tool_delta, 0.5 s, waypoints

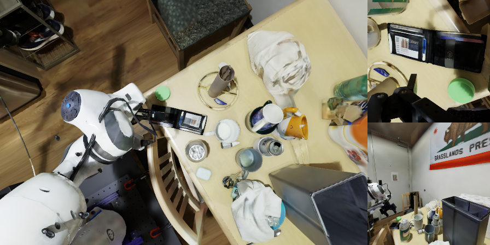R -108 805 67, 41 91 2, -90 40 16, 85. Camera 938, 0 100 5, 100 0 0

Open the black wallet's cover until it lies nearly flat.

R504496496501501500499
